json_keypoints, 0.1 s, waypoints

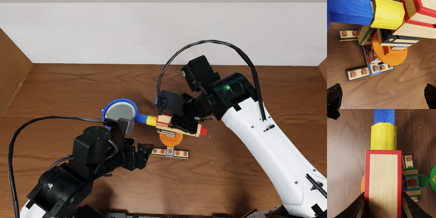R 291 -7 256, 10 50 -86, 98 -20 -1, 31. L 224 90 226, 55 -55 -63, -33 -83 44, 79. Camera 54 4 754, 49 3 -87, 3 -100 -2
{"right": {"points": [280.0, -66.8, 359.4, 266.3, -1.7, 256.4, 316.6, -11.8, 256.0]}, "left": {"points": [158.3, 155.8, 301.6, 207.5, 48.3, 248.0, 240.5, 130.8, 204.3]}}

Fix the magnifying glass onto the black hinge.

{"right": {"points": [276.8, -70.1, 331.8, 271.4, -19.0, 222.9, 290.8, -23.3, 221.8]}, "left": {"points": [158.4, 158.6, 307.2, 211.5, 52.1, 255.0, 244.7, 135.9, 212.7]}}
